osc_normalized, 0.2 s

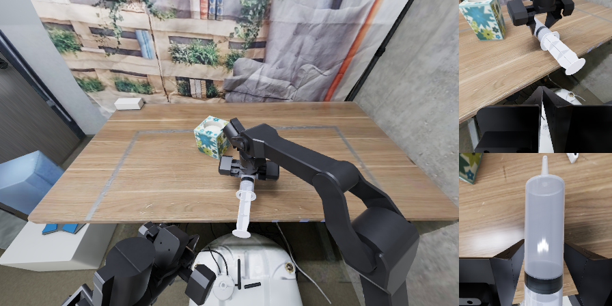R 440 -36 64, 29 -5 -96, -16 -99 0, 43. L 215 112 121, 68 -43 -59, -54 -84 -1, 0. Camera 95 23 554, 68 1 -73, 0 -100 -1

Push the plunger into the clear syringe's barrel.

[0.009, 0.038, -0.065, -0.007, 0.000, -0.263, 1.00, -0.010, -0.064, -0.111, 0.000, 0.002, -0.054, 1.00]
